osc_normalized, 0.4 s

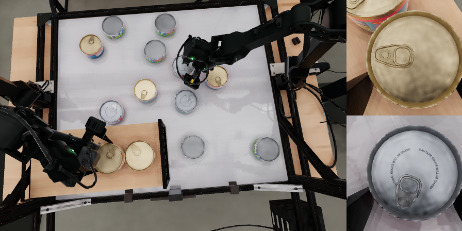R 87 -104 21, 19 42 -89, 91 -41 0, 78. L -222 186 181, -22 -41 -89, -88 48 -1, 79. Camera -231 -22 789, 18 -1 -98, -8 -100 -1

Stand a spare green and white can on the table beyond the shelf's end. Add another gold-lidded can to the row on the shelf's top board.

[-0.003, 0.000, 0.003, -0.011, 0.000, 0.004, -1.00, 0.004, 0.000, 0.000, 0.004, 0.001, 0.006, -1.00]
